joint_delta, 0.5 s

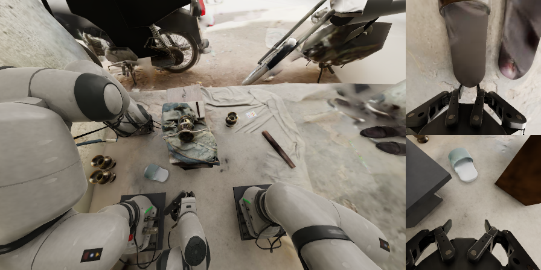R joints -29 -52 147 -136 122 178 -35, 30 100 87, 33 23 -91, 64 -77 4, 89. L joints -4 50 6 -115 -40 162 -52, 544 341 27, 1 -11 -99, 100 -2 1, 40. Camera 97 5 864, 40 -7 -91, -7 -100 5

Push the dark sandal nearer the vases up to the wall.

R500500500500500500500501 L532508512516520478541501
